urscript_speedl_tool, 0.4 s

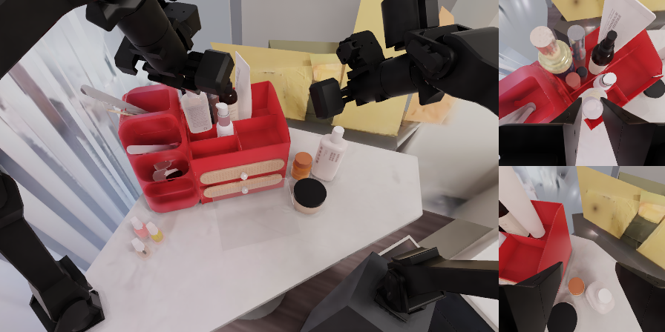R 170 311 438, -34 68 65, 89 1 46, 60. L -109 269 403, 16 89 42, 93 0 -36, 17. Camera 571, 0 78 63, 100 0 0

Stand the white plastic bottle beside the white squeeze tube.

speedl(in_tool([-0.127, 0.069, 0.001, 0.06, -0.10, -0.03]), a=5) # right
rq_move(59) # right
speedl(in_tool([0.002, -0.004, 0.002, 0.00, 0.00, 0.01]), a=5) # left
rq_move(250) # left
